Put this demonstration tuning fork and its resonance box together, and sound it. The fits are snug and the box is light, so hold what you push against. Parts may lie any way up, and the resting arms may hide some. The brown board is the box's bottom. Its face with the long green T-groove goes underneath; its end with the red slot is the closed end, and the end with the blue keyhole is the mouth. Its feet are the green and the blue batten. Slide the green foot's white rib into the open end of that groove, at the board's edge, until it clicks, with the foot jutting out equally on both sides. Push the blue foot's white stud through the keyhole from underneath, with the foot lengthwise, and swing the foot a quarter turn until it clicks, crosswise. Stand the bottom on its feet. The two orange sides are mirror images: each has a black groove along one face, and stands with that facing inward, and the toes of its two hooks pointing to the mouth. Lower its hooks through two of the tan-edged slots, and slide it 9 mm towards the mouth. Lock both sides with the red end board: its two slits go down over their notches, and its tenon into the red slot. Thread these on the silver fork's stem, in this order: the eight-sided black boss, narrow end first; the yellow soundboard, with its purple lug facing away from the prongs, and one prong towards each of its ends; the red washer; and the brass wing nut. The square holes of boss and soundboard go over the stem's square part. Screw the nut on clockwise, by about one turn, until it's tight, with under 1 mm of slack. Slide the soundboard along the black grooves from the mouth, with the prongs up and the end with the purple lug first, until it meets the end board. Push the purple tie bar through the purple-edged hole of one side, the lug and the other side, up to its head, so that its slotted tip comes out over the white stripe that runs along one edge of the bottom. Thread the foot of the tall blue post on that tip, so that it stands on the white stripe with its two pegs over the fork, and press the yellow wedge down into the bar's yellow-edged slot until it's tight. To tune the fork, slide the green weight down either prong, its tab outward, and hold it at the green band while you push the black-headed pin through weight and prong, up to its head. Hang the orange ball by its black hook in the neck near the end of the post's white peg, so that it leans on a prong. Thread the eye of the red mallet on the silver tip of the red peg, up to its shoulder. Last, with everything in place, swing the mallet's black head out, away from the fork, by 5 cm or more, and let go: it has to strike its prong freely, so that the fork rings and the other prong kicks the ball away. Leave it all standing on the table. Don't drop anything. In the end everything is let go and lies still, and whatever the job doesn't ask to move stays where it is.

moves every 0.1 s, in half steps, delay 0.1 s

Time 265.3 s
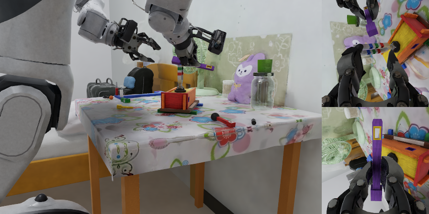C512 R527512469540558571472581449014e508442353 L495503477591539486458589481039e415445555

R475514495512518511490 L524510486486492501500
R488504500505508503490 L524512495495496501500
L515508497
L506504497
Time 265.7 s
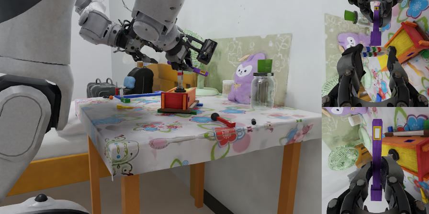C512 R522515468547554569458583464014e506447353 L498504475591539489460585465039e417450552

hold
hold
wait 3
L514506499
L529512498499500502500
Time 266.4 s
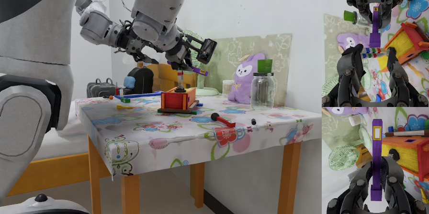C512 R522514468547554570458583464014e506448353 L499505475591539489459584465039e418450551

L543514497
L551516495499502502500
L539510497
L522502501
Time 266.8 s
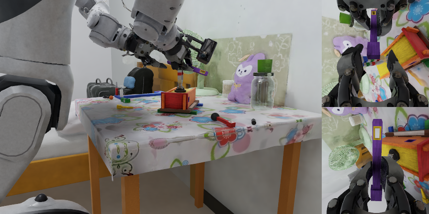C512 R522514468547554570458583464014e506448353 L506508474590541488457583465039e422451549

L507500500501500498471
L503500499501500498471
L500498500500500500482
L500500500500500500488
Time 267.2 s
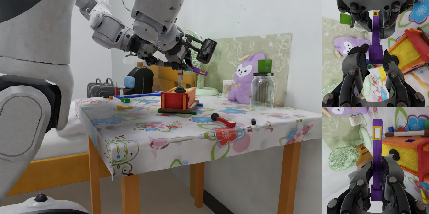C512 R522514468547554569458583464014e506448353 L508509474591541488458584465023e423452548

L500500500500500500488
L500500500500500500488
R500500500502500501514
R500500500502500501511
R500500500500500500508
R500502496
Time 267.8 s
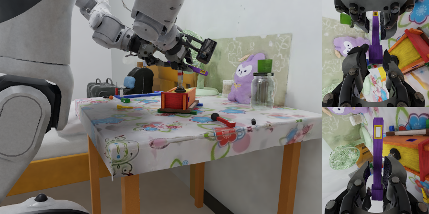C512 R522514468547554570458584464023e506447352 L508509474591541488458584465023e423452548

R489488480
R478474462
R479470449498494496500
R486470441496486491500 L498500499
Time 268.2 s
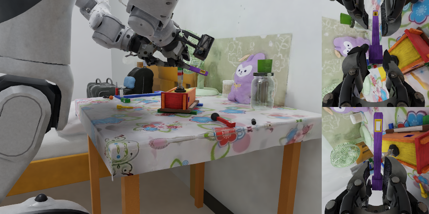C512 R519510464546553571459584464023e504445348 L508509474591541488458584465023e423452549

R514488448496474479477 L481504505493504500490
R538506458494462471477 L463506508486506501490
R561526462491448460488 L430518522475506507490
R573530466490438450500 L405522524465508508490
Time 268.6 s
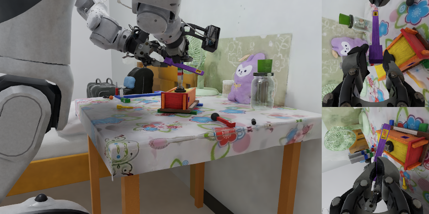C512 R519508457537549579479587456000e499440337 L505509474590540484457582462023e419451551

R569544484487436446500 L383532534457506510490
R559548506489436447500 L375538536452504511490
R536556542488432449500 L381546542451498513490e377482512
R528562563489430447500 L393550542450494510490e401490500
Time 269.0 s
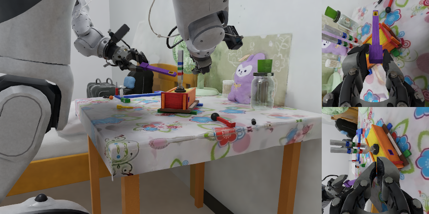C512 R531516457510545589542579456000e502439343 L481514480586535464449561439023e395446558

R510566591490430450500 L413566547446486513490
R502574605489432452500 L426580548445480515490
R491564599491444460500 L457594547447472516490
R492554586493458468500 L479606544449464517490
